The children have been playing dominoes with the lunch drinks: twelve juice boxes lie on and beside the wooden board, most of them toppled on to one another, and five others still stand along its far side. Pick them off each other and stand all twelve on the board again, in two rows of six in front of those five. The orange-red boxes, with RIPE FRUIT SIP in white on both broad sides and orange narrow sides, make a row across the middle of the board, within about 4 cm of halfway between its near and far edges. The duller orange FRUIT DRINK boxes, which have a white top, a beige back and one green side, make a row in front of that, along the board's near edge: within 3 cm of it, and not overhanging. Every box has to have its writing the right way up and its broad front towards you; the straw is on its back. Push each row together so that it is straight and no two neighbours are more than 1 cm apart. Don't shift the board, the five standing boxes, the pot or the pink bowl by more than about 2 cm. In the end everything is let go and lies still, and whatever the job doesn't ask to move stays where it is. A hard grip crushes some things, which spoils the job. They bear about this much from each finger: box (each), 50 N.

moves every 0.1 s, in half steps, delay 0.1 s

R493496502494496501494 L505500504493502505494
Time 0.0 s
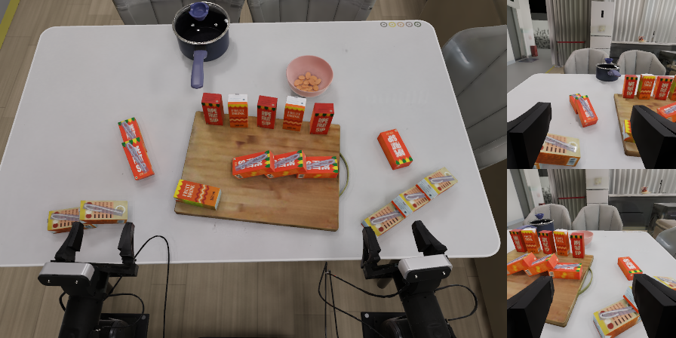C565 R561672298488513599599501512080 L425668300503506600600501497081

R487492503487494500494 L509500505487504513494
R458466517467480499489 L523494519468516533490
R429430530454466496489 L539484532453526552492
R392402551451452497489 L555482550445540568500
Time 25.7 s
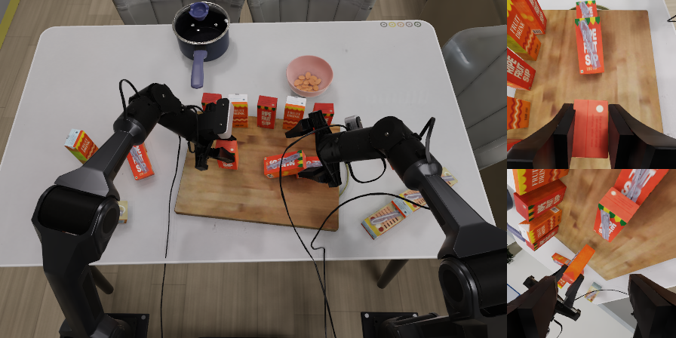C565 R520673341441576528532554422072 L484687347559581498490505401029

R610492530532502467500 L500536497493502502500
R575492522525502476500 L500524497
R540490517516502487500 L498512499
R521490515511502493500 L498510499
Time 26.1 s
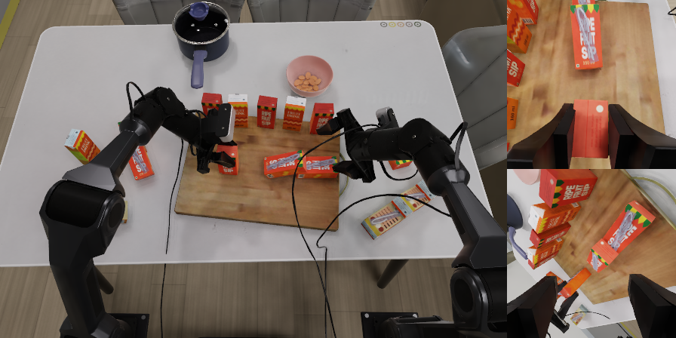C565 R536673343452580537542558430072 L484692346558581495489501401029

R513490516509504495500 L498506499500500500526
R510490513508504496500 L497502500500500500526
R510490513508504496500 L489480504506496499515
R509490515510504498500 L481460508513492500500
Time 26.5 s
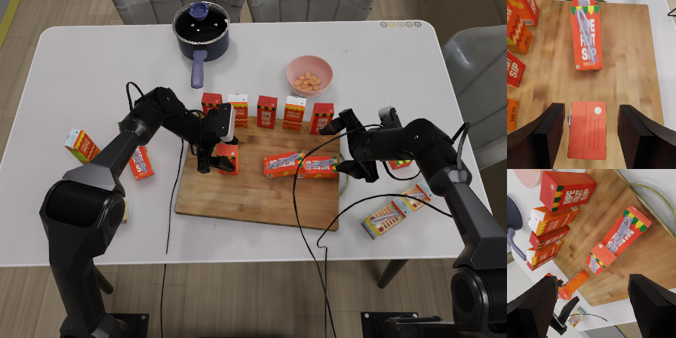C565 R537673343454580538543558431072 L485691346559581495489501401053

R507490513507504498500 L511472512514486509500
R505494509 L546498514511480514500
R503496505 L586528508508474519514
R502496504 L616538504508472519514
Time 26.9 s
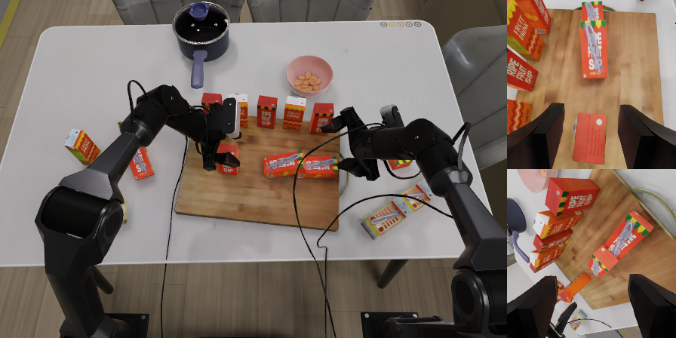C565 R538672345455580540543559432072 L490686347556582503496507400057

R496496499500500503500 L591536499504478514507
R489496494496500505500 L555532499502484510500
R491496495496498505500 L518520507505492507500
R491498495496498505500 L498512519508494506500
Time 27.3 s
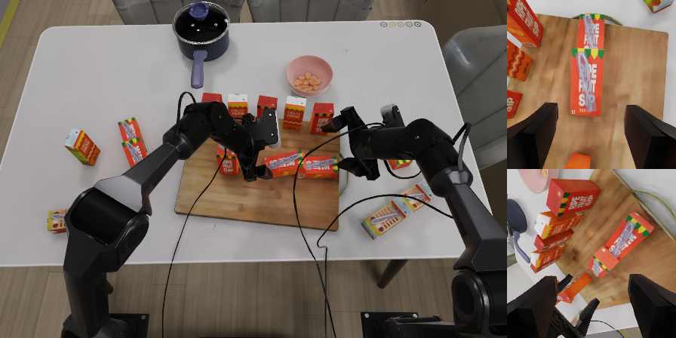C565 R538672345455580541543559432072 L505691343551586506504505400067

R491498495 L491510524509496505500
R491498495 L492510522509496505500
R491498495 L492510519509498505500
R491500495 L492510519509498505500
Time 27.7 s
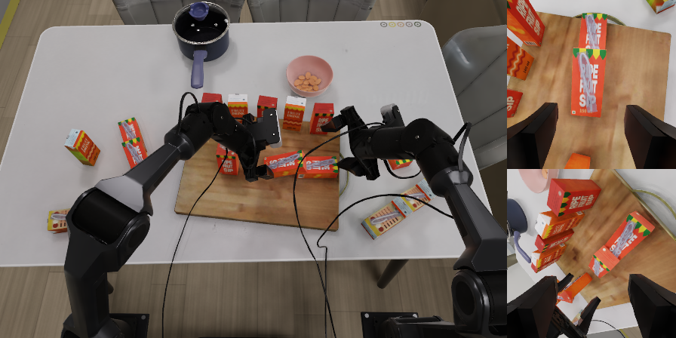C565 R538672345455579540543559432072 L505691344550586508506505400067

R493500497 L495508516507498503500
R495502496 L497506510
R497502497 L496504505
L499502502
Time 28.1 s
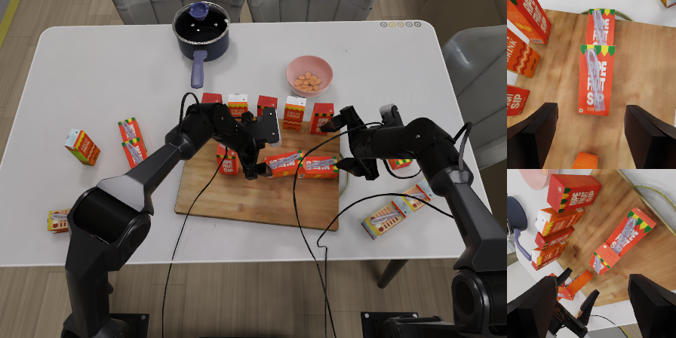C565 R537671344453579539542559431072 L505692346549587511506509401067

hold
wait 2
R500502500500500500494 L507518498496502502500
R500502500500500500494 L514534496495504503500
R500502500500500500489 L523558498491506505500
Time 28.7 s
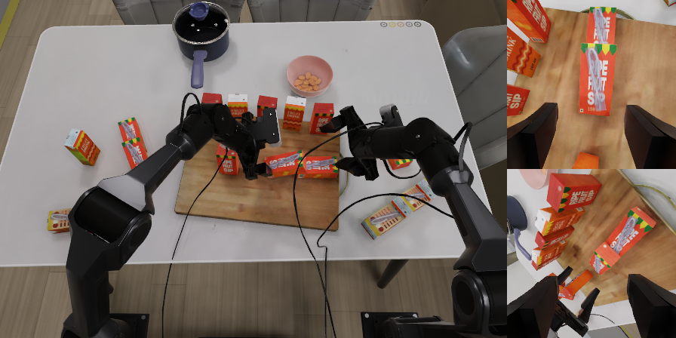C565 R537671344453579539542559431068 L505694346548587510506508401067

R500502500500500500489 L530570498491508505500
R500502500500500500492 L527560501493508505494
L523546500495506503494
L514520501499504502489
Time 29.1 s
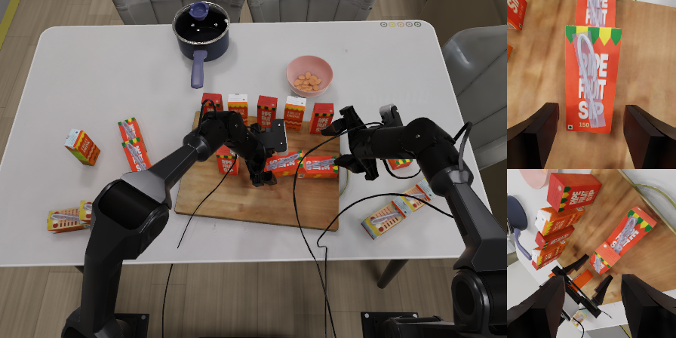C565 R537671344453579539542559431055 L509706345545589503503502400064

L509502502501504498489
L506492502501502498489
L504490501501502498489
L504490501501502498489
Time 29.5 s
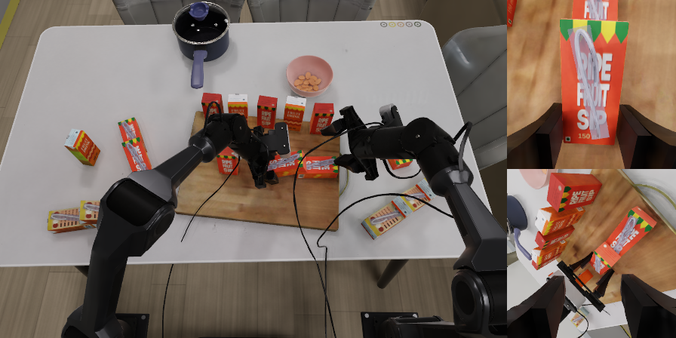C565 R537671344453579539542559431055 L510708346545589502503501400048

L503490500501502498489
L503468500504502495489
L504446501508500493489
L506418502514500489489
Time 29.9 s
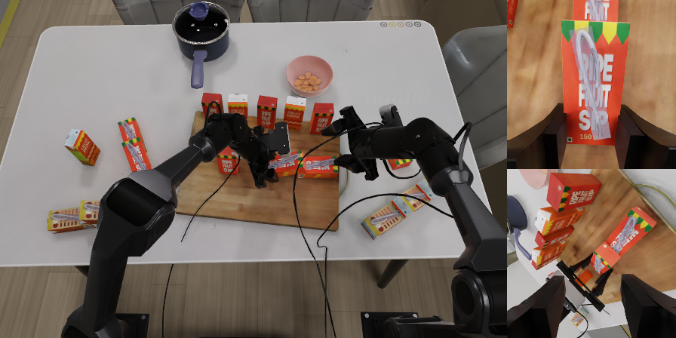C565 R537671344453579539542559431055 L510708346545589503502502400041

L507394503519498487494
L502412501516498490494
L496440499513498497494
L467442484517496511505
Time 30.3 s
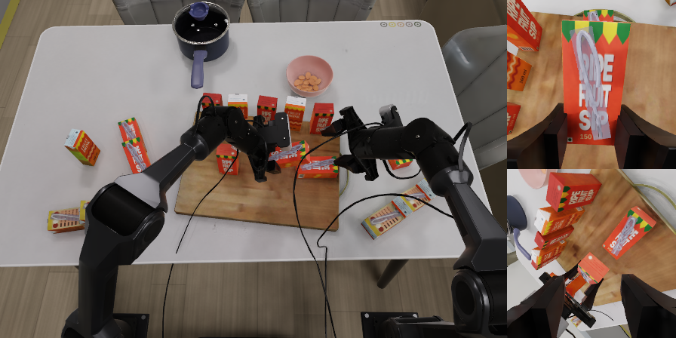C565 R537671344453579539542559431055 L510696346549587509502509400041

L443428472524494522500
R484498500498502506500 L412404459537492530500
R470496499493504512500 L390390457548490536500
R424494489478506531500 L370396457554488541500
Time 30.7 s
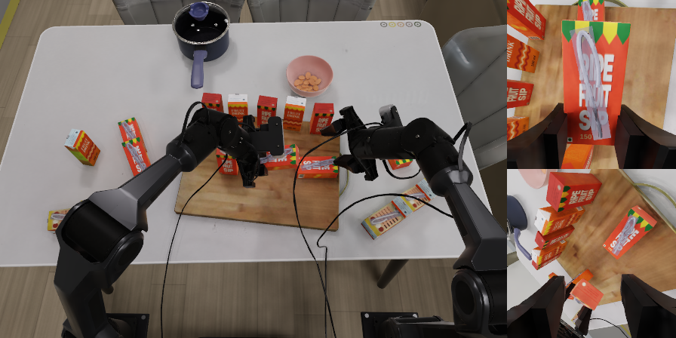C565 R536671344452579539541559431055 L500685340536591520500522402041

R383490479465508546500 L360406463558486542500
R346482465449510559500 L349418470563486543500
R327472452439510566500 L342426475569488545500
R321462442430508567500 L339432480579492549500
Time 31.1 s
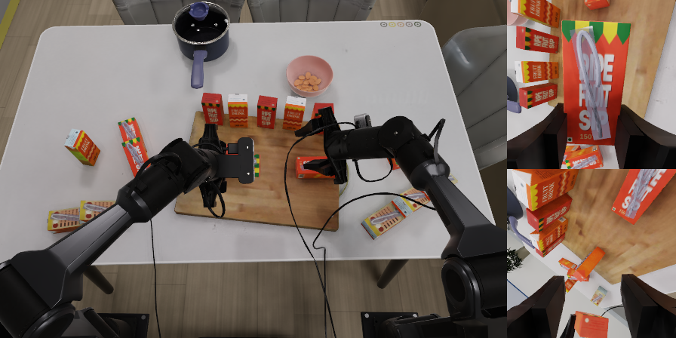C565 R518672342437572529522552418055 L476670330512587548497548413041

R320454433425506568500 L338434484588498553500
R324446424419506565500 L365448486594512553500
R329440418413504563500 L394458488597524555500
R345436415412500557500 L444478490582532548500
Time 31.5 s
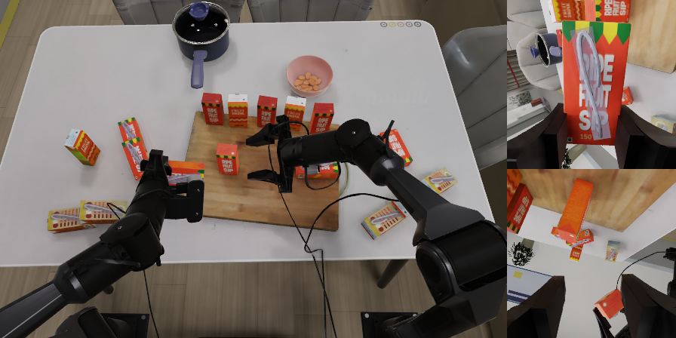C565 R490670334417554510501520402055 L449662323492559581481578441041

R359432414416496553500 L484490492565536540500
R402442433440494539500 L503490500543526530500
R440450454463494527500 L501486508526512521500
R471454469481492518500 L500482513517502517500
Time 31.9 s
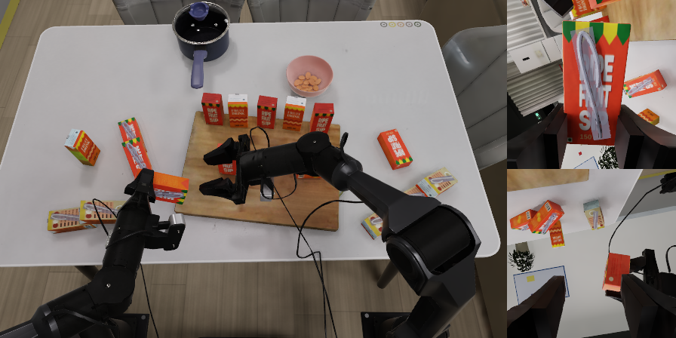C565 R470668326407537497496481402055 L444663319500533594462587469041

R485454475490492515500 L499482514515498517500
R492456475493490515500 L496484515515498517500
R492456475494490513500 L495484516515498517500
R492456475494490513500 L493484515515496517500
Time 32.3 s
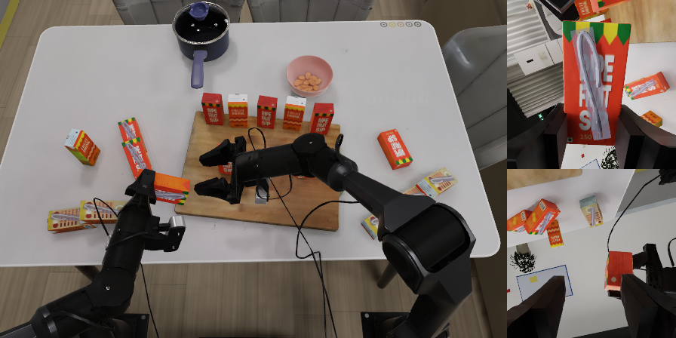C565 R468668326407536497495477403055 L444663319502532595462588471041

R493456474494490513500 L495484516513496516500
R493460474496490512500 L493486515510496516500
R495468478498490509500 L497488510510498513500
R498476483499494507500 L499490507508500509500
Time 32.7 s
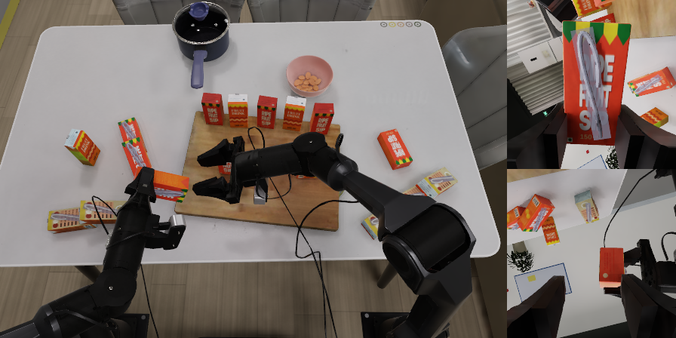C565 R468665324406533494497475403055 L444662320500529596459587474042

R499486489 L497492503506498505500
R499494494 L496496502
hold
R501506498
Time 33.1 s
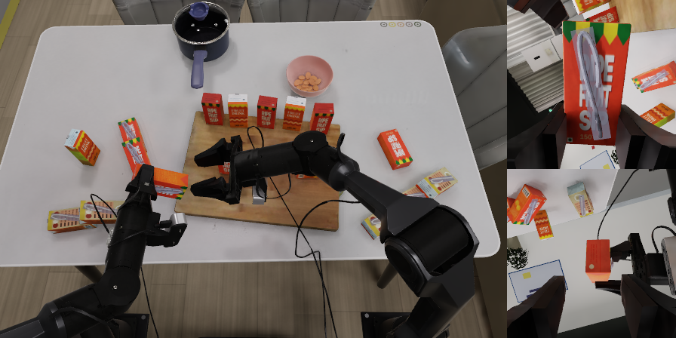C565 R467662323405530492500475403055 L443661321498526597456587476042

R501506498
R500504500
R500504500
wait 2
R487504494500496500500
R472504487502492501500
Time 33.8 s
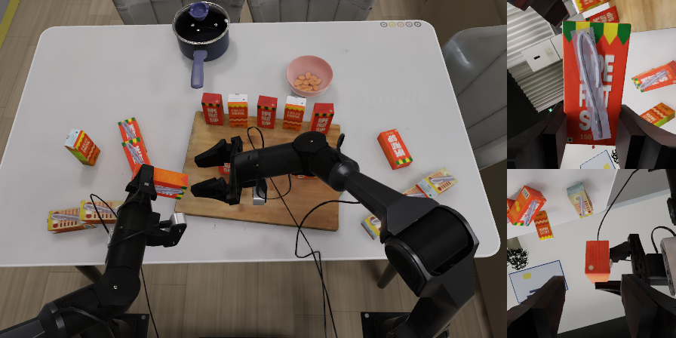C565 R467662323405530492500474403055 L443661321498526597456587476042

R449510484502486501500
R430514484503484503500
R436514490503486503500
R448514491502488501500
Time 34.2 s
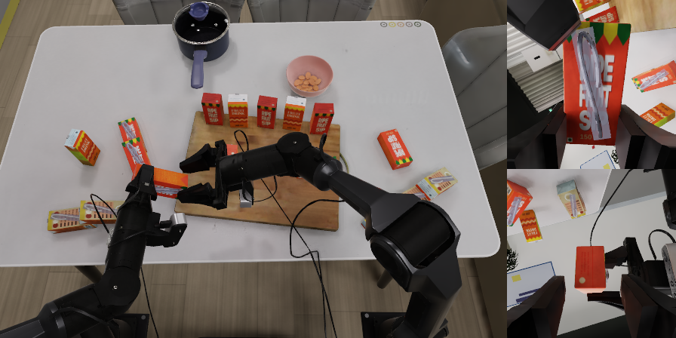C565 R459664319405529485507475403055 L443661321498526597456587476042

R470508499502494501494
R486502501502498501494
R495498503502500501489
R496496505502500501489
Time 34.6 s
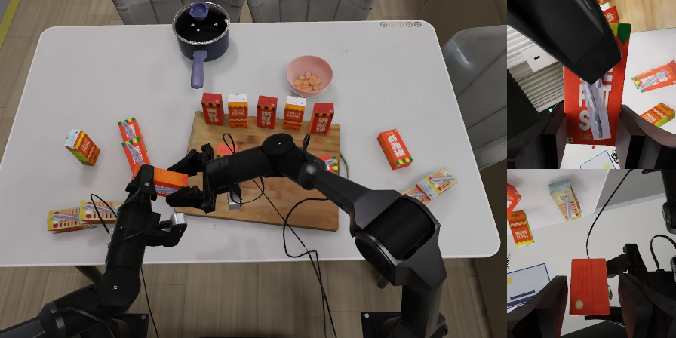C565 R454666318406529482511475404047 L443661321498526597456587476042

R496494505502500501489
R496494505502500501489
R497496503500500500489
R498494499500498500489
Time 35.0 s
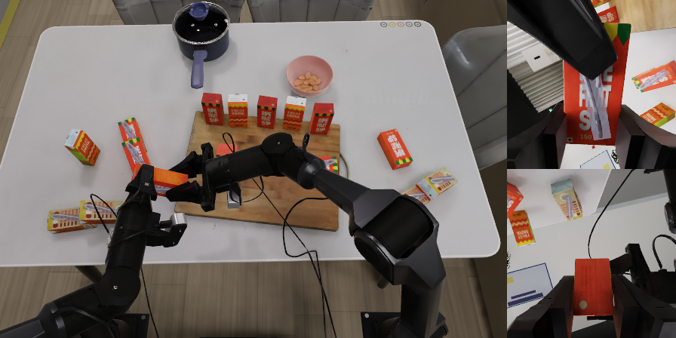C565 R454666319406529483510476404031 L443661321498526597456587476042

R500494497500498500489 L503500497498504499530
R500494497500498500489 L505500494500504497530
R504488498510498503494 L510494462506522487519
R507480503519496505494 L517490431512538476500
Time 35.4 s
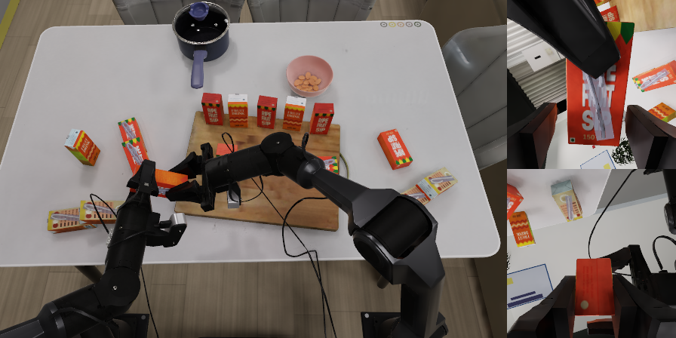C565 R453667319406530482511475404029 L444660320500525597457587477070

R522482520550492505494 L508492427512538466500
R536484532579490505505 L502496437508532458500
R549484545604484502500 L462506480493490455500
R555488555618484501500 L428518516477452453500
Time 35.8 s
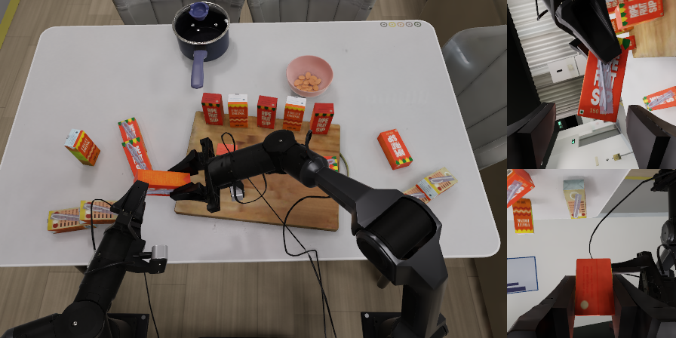C565 R456665320407532483518502402029 L444656310521514597473596492071

R559494558623482497500 L411536533463426447500
R559496561626482494500 L413542535460414439500
R562498560624478490500 L431554531460416429500
R563496559624476487500 L448564530464418424500
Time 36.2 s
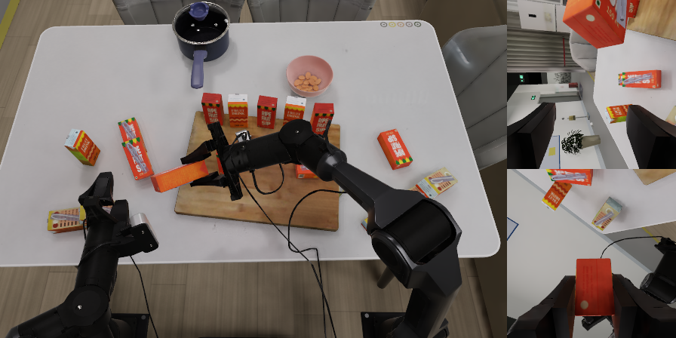C565 R464663326409540492532560427029 L429660314486530595511595472071

R566496559623474484500 L477578535468424415500
R567494560625474483500 L502586542474428409500
R569494561623472479500 L518594554481430402500
R569496564623472476500 L525596561490428399500
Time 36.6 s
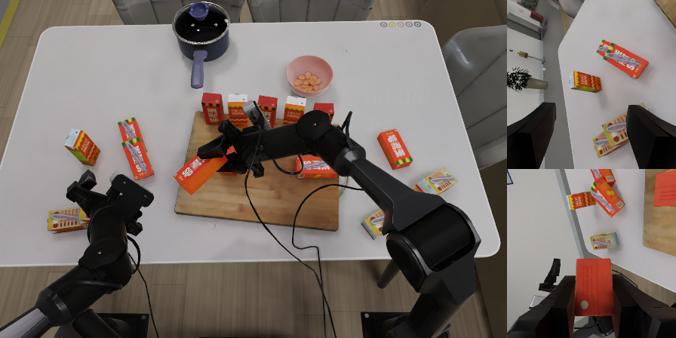C565 R473661331412547502546588486029 L422672320462556574562574476071

R572496564621470472500 L533598576498428395500
R574494565620470469500 L542592588505428393500
R575494563619468465500 L546580599513434395500
R576492565618468462500 L548566603519440400500
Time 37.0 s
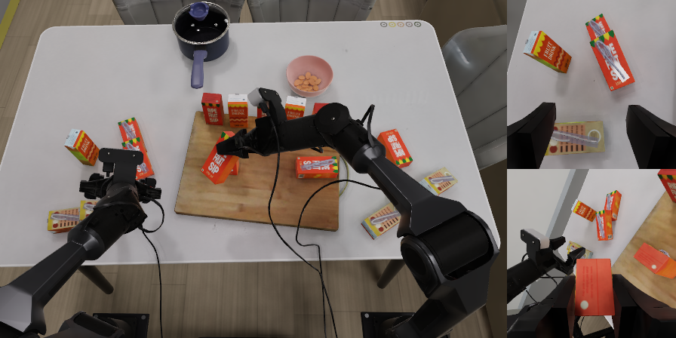C565 R482660336416552512551569552029 L423689331467577554594533510071

R579492564615466460500 L543538584521458424500
R582492564615466457500 L539512563521474445500
R579494562605468456500 L533492542519488464500
R576496562599470457500 L530482530517496473500
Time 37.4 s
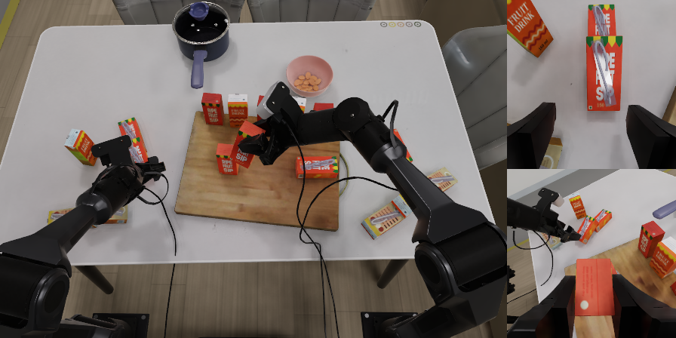C565 R493659340421557522537516592029 L425699341477584549593504536071

R548534552565478465500 L528476526518500478500
R523570545533486472500 L528474523516502480500
R497610536502494478500 L528474523515502481500
R480640530485496483500 L528474523515504481500
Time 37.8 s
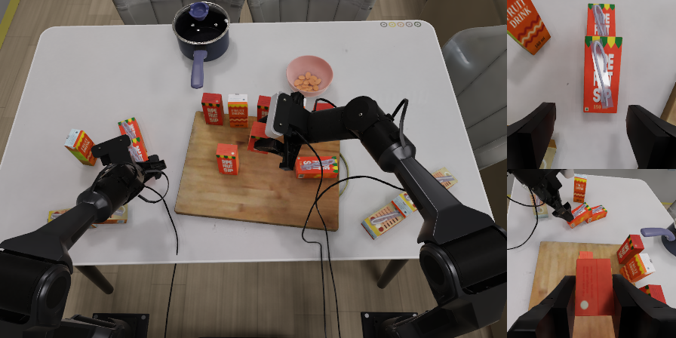C565 R499664342425562524517483597029 L425700341479584549592501538071

R474642528481498485500 L525474520514504486500
R476630527483500486500 L519478518513504490500
R484584529491504492500 L510484510508504496500
R494550526495508496500 L502492501503504503500
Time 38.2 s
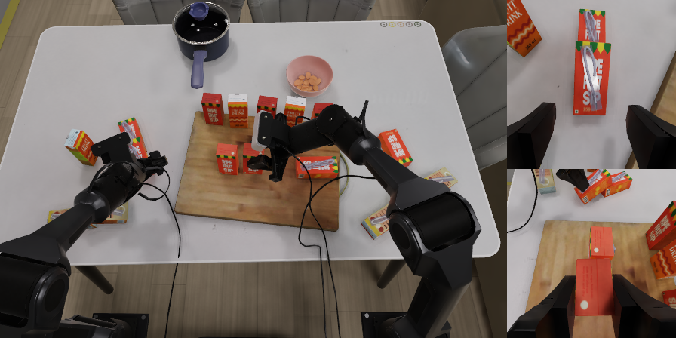C565 R494687342429570509510497599029 L428698343484583553593494537072

R501520527501508498500 L498496499
R503506525506508499500
R504502524506508499500
R505502522506508499500
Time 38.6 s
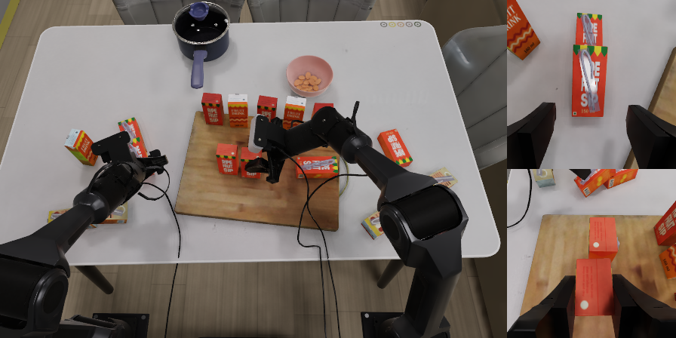C565 R493691343430571507510500600030 L428697344484583554593494536072

R504502521506508499500
R505504519506508499500 L497500497
R505504519506508499500 L498502496
R505502517504506498500 L498502496
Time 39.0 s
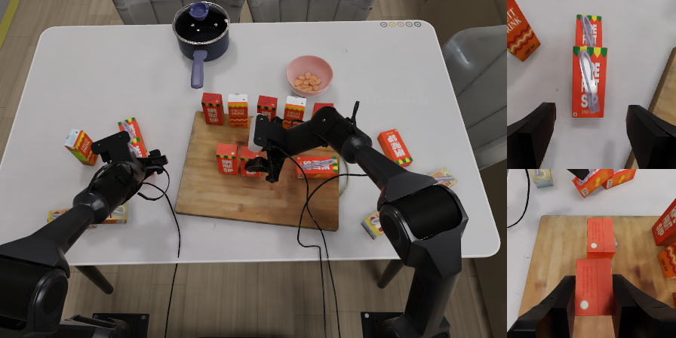C565 R493690344430571508511499599030 L427697344484582555593494536072

R504504508 L498502496
R502502504 L498502496
L500502497
L500504497
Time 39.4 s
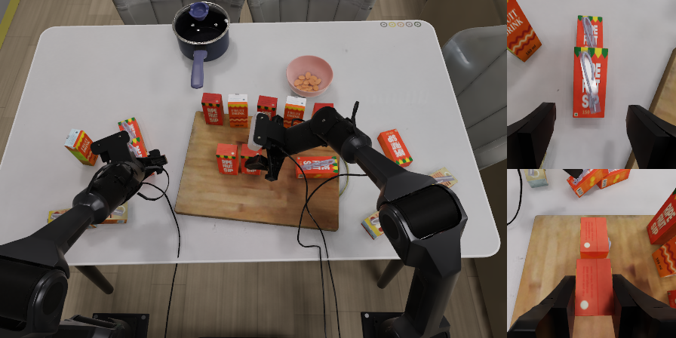C565 R493691345430571511513498599030 L427697344484582555593494536072

L500504497
R493504499 L497518503494498501500
R484508500501496498500 L496532512490498502500
R482516500 L491558521485496503500
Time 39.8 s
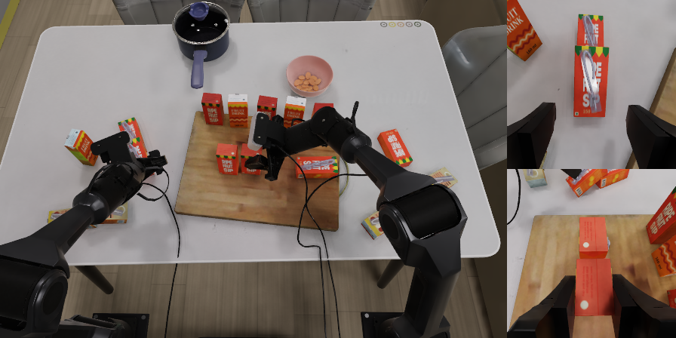C565 R493691345430571511513498599030 L427698343483583553593495536072

R480520499498494499500 L487574528480494502500
R487518500 L489568527483494502494
R493512499 L491554524487496503494
R497508497 L495530516494498501489
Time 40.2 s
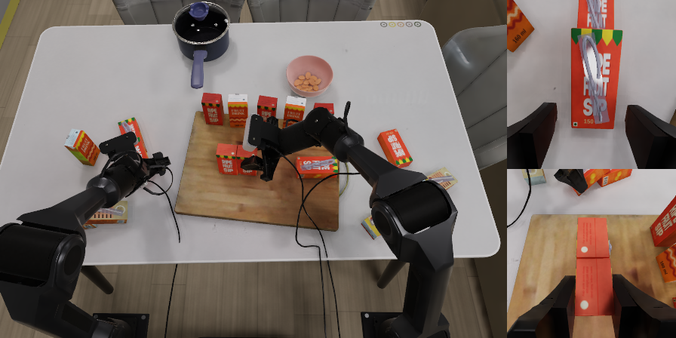C565 R491694346430571510512498599030 L426709346481587544592501538068

R498508496 L496514512497498500489
R499504494500498500525 L497504510500498500489
R501500496500498500525 L498500509500498500489
R515470497506502502515 L499500507500498500489
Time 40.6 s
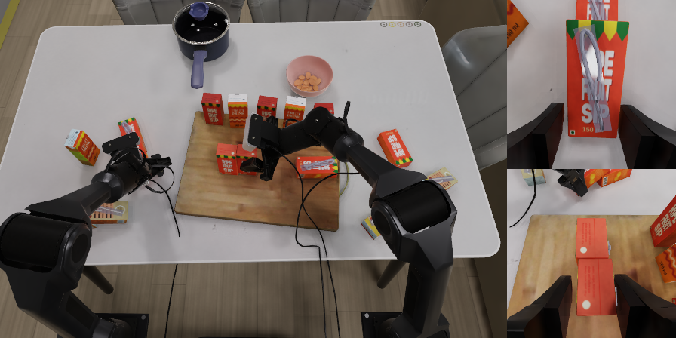C565 R490694346430571510512498599046 L425711347480588542592502539052

R531442500510506503500 L498500506500500500489
R527434496505512507500 L499496504501500498489
R521442496497518510500 L499492504503500500489
R491450482468532518500 L501464506511502499489
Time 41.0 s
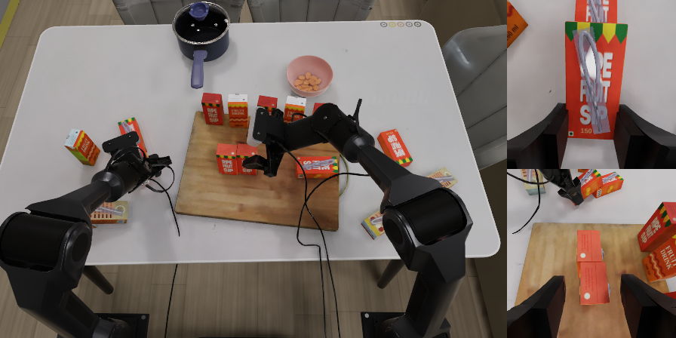C565 R493685346429569515515494599054 L425711348480588543592502539041

R467450474445544527500 L503436505518504497489
R454446465421554534500 L511418496520522511494
R446440456410558538500 L517414485518540522494
R445438453400558537500 L519414467512564546494
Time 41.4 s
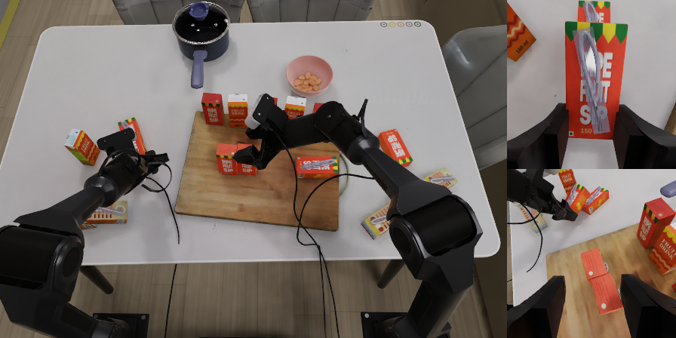C565 R488676344424563516540525588054 L425703347481585549594501535040

R445440453397556535500 L522412451510582564505
R448446456394552532500 L520412444509590577500
R450452457392550531500 L517412444513592583500
R452458458390548527500 L513416446516588585500
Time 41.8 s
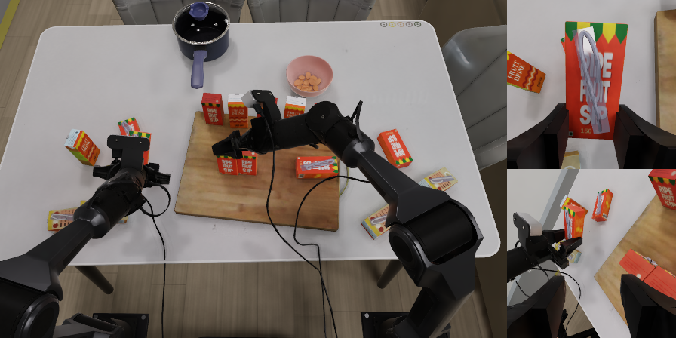C565 R479667339417555510554573542054 L429690340480575563595532493041

R453460457390546524500 L510418446518586589500
R454466458389542523500 L507420447522580593500
R454470458386540520500 L506424448526578595500
R456474459385536518500 L503428451531572598500
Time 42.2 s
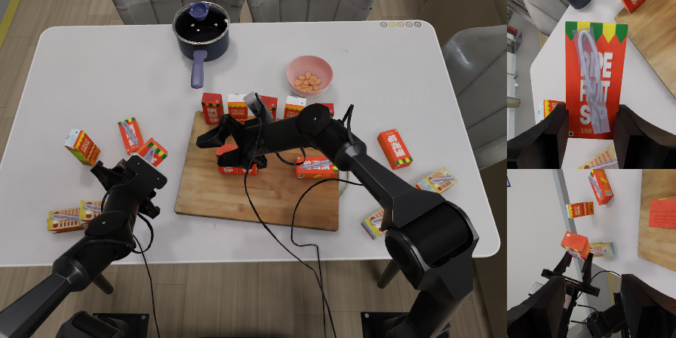C565 R472661334413549504546585475054 L432677330485559580557571459041

R456482459383534513500 L502430453534566597500
R456492459382530512500 L500442462532550585500
R458498460380528508500 L497454472530536571500
R459502459380526505500 L493472487519518546500
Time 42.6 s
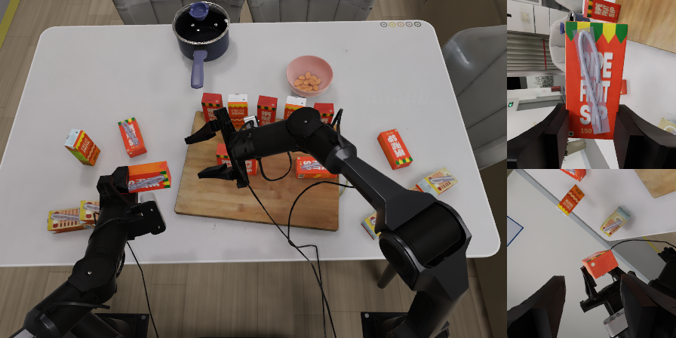C565 R465658330409542496527553420054 L433667322496538592502592462041

R459502459378524504500 L493482497511506527500
R462506461385520502500 L490488502507500516500
R465506464392518500500 L488490506507496511500
R476508475423512499500 L491496505503496505500
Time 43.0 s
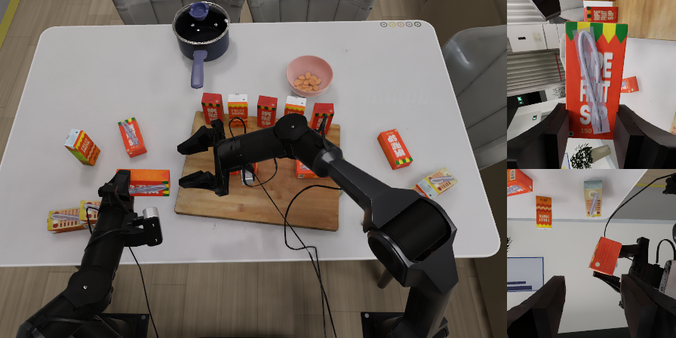C565 R459660326407536489509493401054 L434665320499533594487594467041

R489510486453508498500 L495500506502496501500
R495506491477502500500 L495500506
R498502490489498501500 L495500506
R498500490493498502500 L496502505
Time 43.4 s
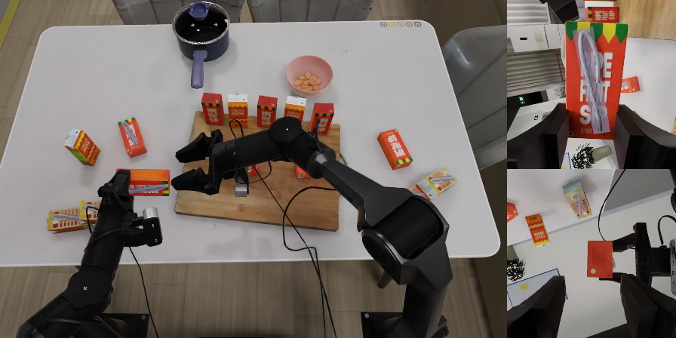C565 R458662325407534487502468405054 L434665320500532595487594468041

R498500490495496503500 L496502505
R496500489496496502500 L496502505
R498500490496496502500 L495500506
R498500490 L496502505
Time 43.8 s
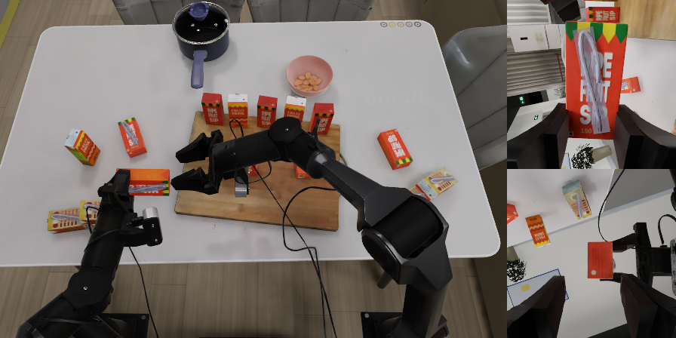C565 R458662325407534487501468405054 L434664320500532595488594468041

R498498490 L495500503
R499498492 L495500503
R499498494 L496498502
hold
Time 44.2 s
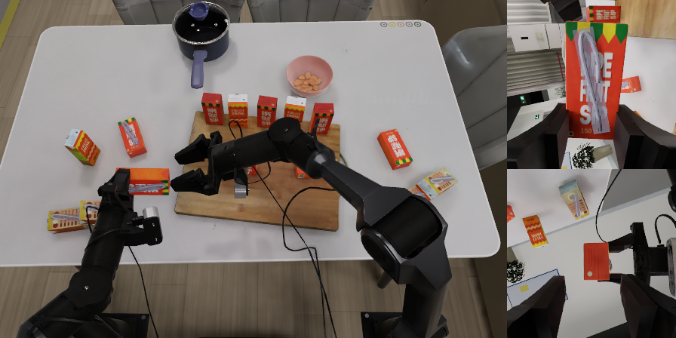C565 R457662325407533485503466406054 L434664320499532595487594469041

hold
hold
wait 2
R482506493502496501500
R466512485502492501500
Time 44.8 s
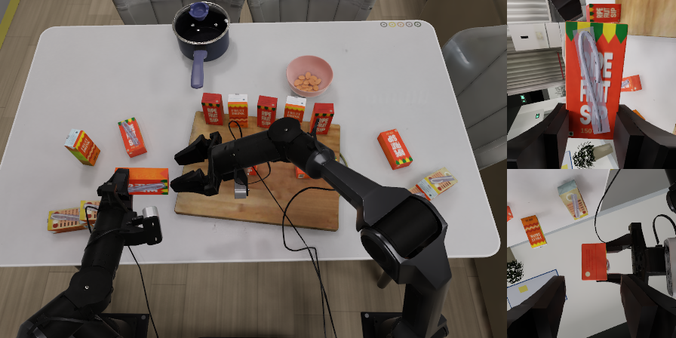C565 R457662324407533485503466406054 L434664320498531595487594469041

R445518481503488503500
R434520480505486504500
R447514486505490504494
R466508491505494504494
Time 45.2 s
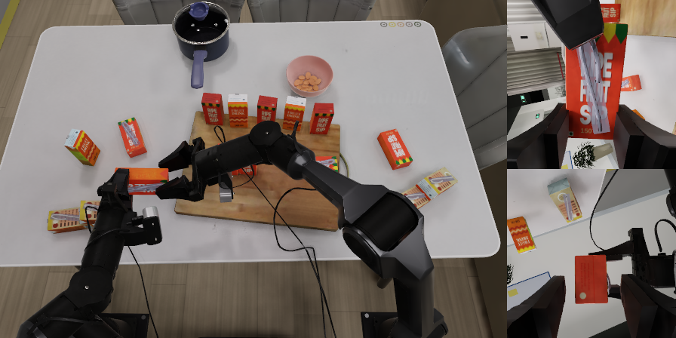C565 R448666321408532479510466406053 L433664320498532595487594468041

R486500499503498503489
R495494503506500502489
R499492504506500502489
R500490503504500501489
